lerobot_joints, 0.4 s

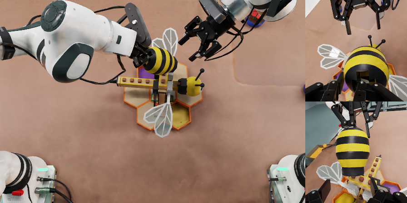R joints 19 1 10 -122 60 109 -106, 362 -82 329, -41 72 -56, 91 38 -17, 76. L joints -55 -15 0 -139 -12 158 27, 344 46 350, 24 -52 -82, -94 -34 -6, 27. Camera -89 19 1042, 36 1 -93, 0 -100 -2
{"right_j1.pos": 19.1, "right_j2.pos": 0.8, "right_j3.pos": 10.3, "right_j4.pos": -121.7, "right_j5.pos": 60.0, "right_j6.pos": 108.7, "right_j7.pos": -106.2, "right_grip.pos": 87, "left_j1.pos": -54.8, "left_j2.pos": -15.1, "left_j3.pos": 0.0, "left_j4.pos": -138.9, "left_j5.pos": -12.5, "left_j6.pos": 158.5, "left_j7.pos": 27.2, "left_grip.pos": 31}

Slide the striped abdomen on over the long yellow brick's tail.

{"right_j1.pos": 19.2, "right_j2.pos": 0.7, "right_j3.pos": 10.3, "right_j4.pos": -121.9, "right_j5.pos": 59.9, "right_j6.pos": 108.9, "right_j7.pos": -106.0, "right_grip.pos": 87, "left_j1.pos": -56.1, "left_j2.pos": -15.3, "left_j3.pos": 1.3, "left_j4.pos": -138.4, "left_j5.pos": -12.5, "left_j6.pos": 157.7, "left_j7.pos": 27.5, "left_grip.pos": 0}
